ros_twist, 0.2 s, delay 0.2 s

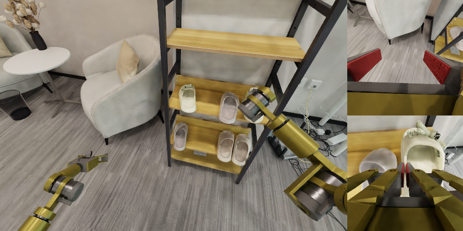R 735 -408 781, 69 -28 -67, -38 -92 0, 4. L 565 410 538, 74 -1 -67, 0 -100 1, 83. Base. Camera 61 -1 1341, 71 -1 -70, -1 -100 0

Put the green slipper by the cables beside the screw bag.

right_twist: {linear: {x: -0.163, y: 0.087, z: 0.108}, angular: {x: -0.27, y: -0.68, z: -0.02}}
right_gripper: {position: 0.000}
left_twist: {linear: {x: 0.000, y: 0.000, z: 0.000}, angular: {x: 0.00, y: 0.00, z: 0.00}}
left_gripper: {position: 0.083}
cmd_vel: {linear: {x: 0.000, y: 0.000}, angular: {z: 0.00}}
